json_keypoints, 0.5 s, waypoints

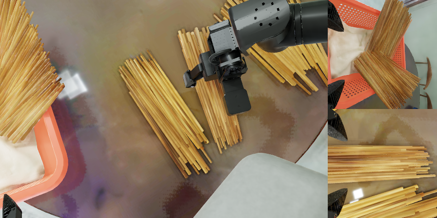R 356 -220 32, 0 0 -100, 32 95 -1, 92. L 373 345 203, 79 -20 -59, -26 -97 -2, 92. Camera 192 33 989, 17 -11 -98, -54 -84 0
{"right": {"points": [356.3, -219.5, 151.7, 337.9, -273.2, 32.0, 374.3, -166.9, 31.4]}, "left": {"points": [278.4, 368.4, 273.0, 358.2, 290.3, 201.6, 387.2, 398.8, 203.8]}}

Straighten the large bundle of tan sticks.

{"right": {"points": [354.6, -219.0, 132.9, 336.1, -272.7, 13.3, 372.4, -166.4, 12.6]}}
